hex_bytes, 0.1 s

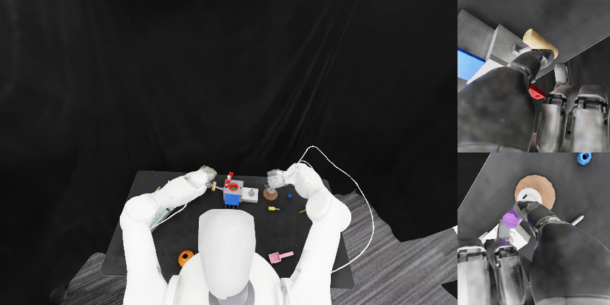R 246 1084 685, 6 88 47, 99 0 -14, 16, tips -31 -82 198, -30 -105 196, -19 -75 100, -1 -79 94, 18 -86 82. L -94 1103 703, 1 98 17, 12 -17 98, 10, tips -39 85 193, -39 103 193, -27 76 99, -7 78 93, 13 87 85. Camera 1209, 0 77 64, 100 0 0

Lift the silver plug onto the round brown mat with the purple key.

7ED80C838800800800FFF800800800800800800800800800800800800800800800800800800800800800E84800800800800800800800800800800800800800800800
